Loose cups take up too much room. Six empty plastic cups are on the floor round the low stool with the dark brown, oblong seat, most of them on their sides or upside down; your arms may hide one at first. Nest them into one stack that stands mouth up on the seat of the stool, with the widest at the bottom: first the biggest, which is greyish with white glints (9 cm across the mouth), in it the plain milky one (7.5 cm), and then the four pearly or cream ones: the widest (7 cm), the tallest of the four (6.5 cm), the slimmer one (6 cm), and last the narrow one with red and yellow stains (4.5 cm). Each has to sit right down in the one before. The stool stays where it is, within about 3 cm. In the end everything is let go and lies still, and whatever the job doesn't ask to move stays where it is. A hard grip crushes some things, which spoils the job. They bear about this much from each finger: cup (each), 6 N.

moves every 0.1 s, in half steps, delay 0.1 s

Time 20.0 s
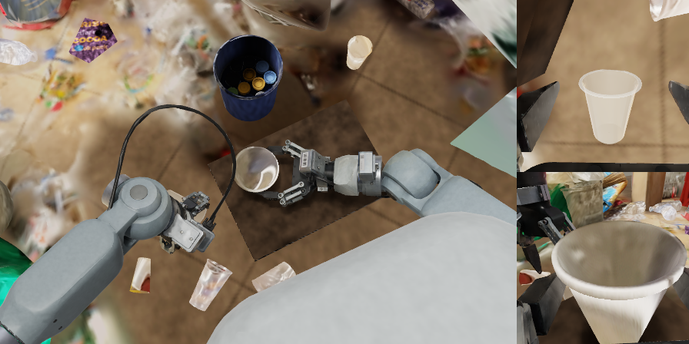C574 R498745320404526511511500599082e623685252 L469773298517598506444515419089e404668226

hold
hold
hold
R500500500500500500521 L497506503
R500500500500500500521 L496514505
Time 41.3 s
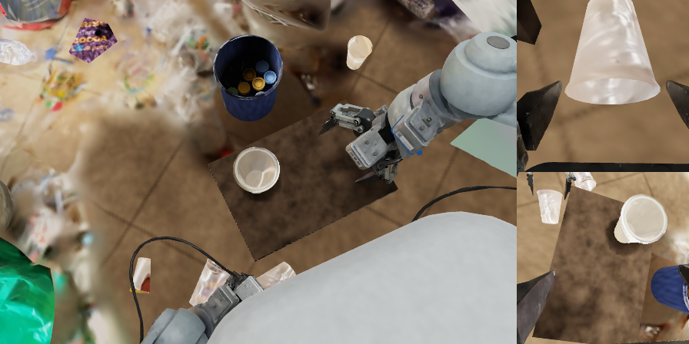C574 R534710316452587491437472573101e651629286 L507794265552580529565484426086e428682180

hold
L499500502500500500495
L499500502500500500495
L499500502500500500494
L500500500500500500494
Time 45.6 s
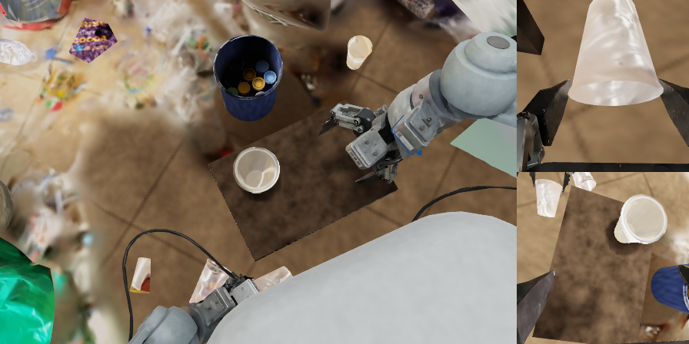C574 R534710316452587491437472573101e651629286 L504784263554580525553491415072e420676181

L483392499525558512500
L488392512529558513500
L488396521533556515500
L491402533534554518500
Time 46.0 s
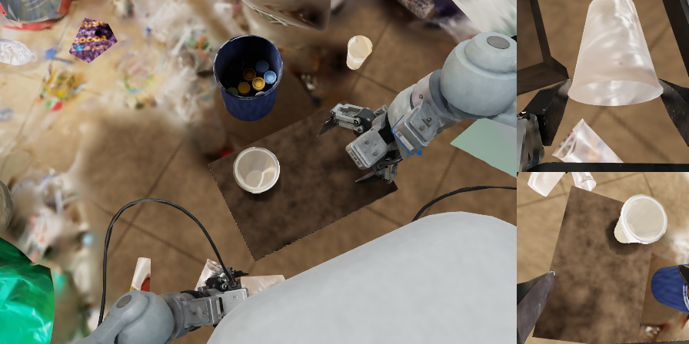C574 R534710316452587491437472573101e651629286 L498764264554582518513513402072e407665186

L492406541533552520500
L498408552536550521500
L498412556537550524500
L505414557537548524500
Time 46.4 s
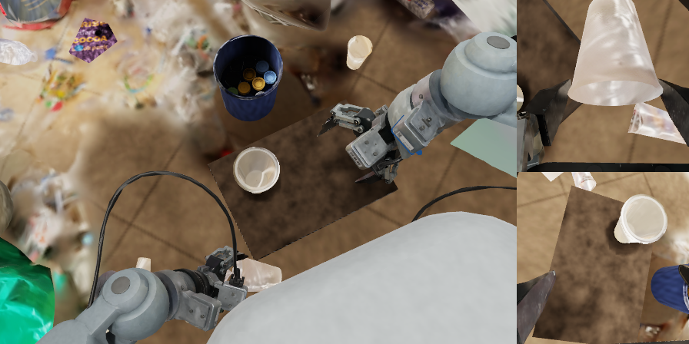C574 R534710316452587491437472573101e651629286 L495747272546586519472535411072e401660193

L507416562539548525500
L511422562539546529500
L513424563539544529500e509528553
L520428562539544529500e512528556
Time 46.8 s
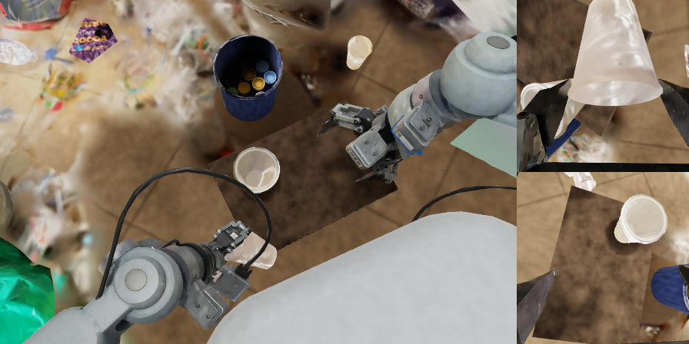C574 R534710316452587491437472573101e651629286 L494732285535589530436546438072e400662203

L516434567542540533500
L520442566541540534500
L523450565541540536500
L522464572539536540500
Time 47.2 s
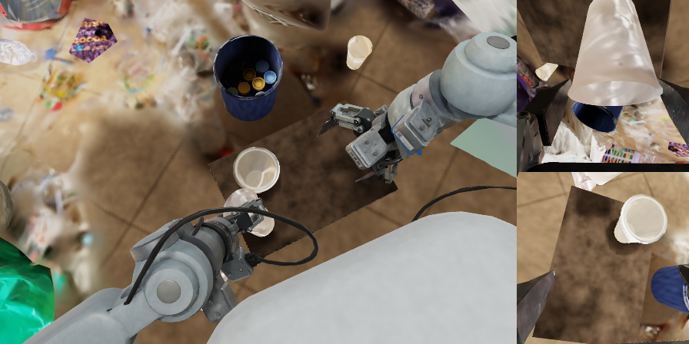C574 R534710316452587491437472573101e651629286 L496719300524584548412539475072e403667215

L523476574537534544500
L521496574534530542500
L519510568527524541500
L514518546517516530500
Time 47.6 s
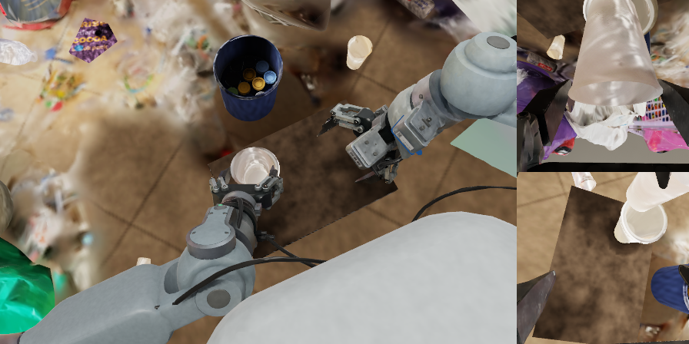C574 R534710316452587491437472573101e651629286 L499715317512574566401512504072e409672230

L511516529510510518500
L503512512503504508500
L505504504
hold
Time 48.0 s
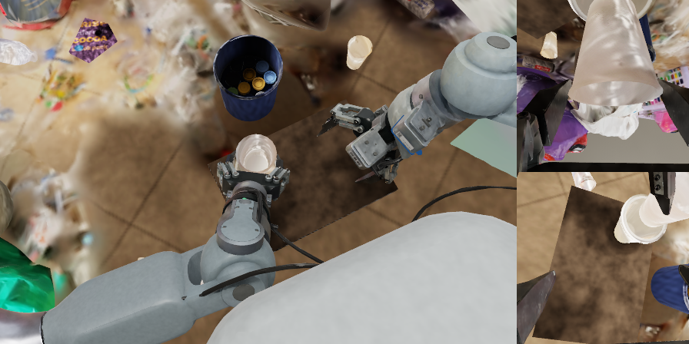C574 R534710316452587491437472573101e651629286 L501717322507571570401500510072e412674237

hold
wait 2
L501510498
L501520498
L499540497501500503500
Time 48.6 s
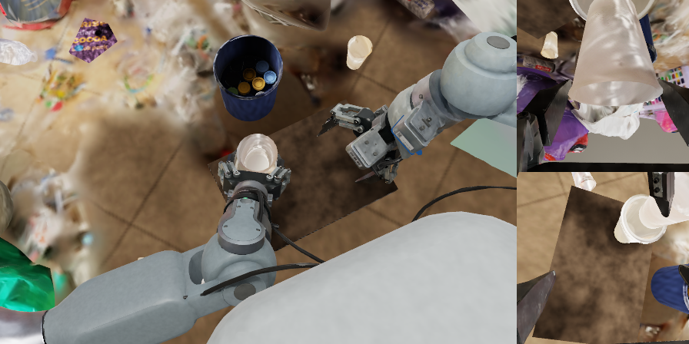C574 R534710316452587491437472573101e651629286 L501718323508571570401500511072e412674237

L497556497
L498564495
L495562496e508516477
L497558497e510516478
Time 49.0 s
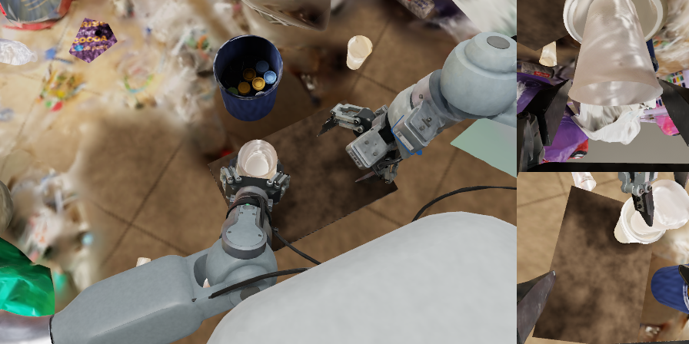C574 R534710316452587491437472573101e651629286 L501727323507570571401499511072e413675235

L496556494
L497540497
L500528496
L500512500
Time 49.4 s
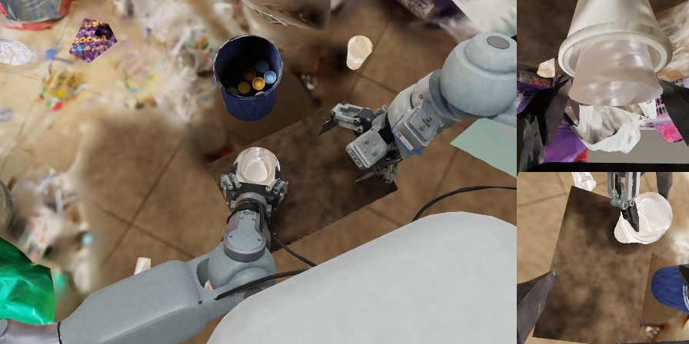C574 R534710316452587491437472573101e651629286 L501736322507570571401499511072e414677232

L501504498
hold
hold
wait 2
R500500500500500500478 L503500499500500500519
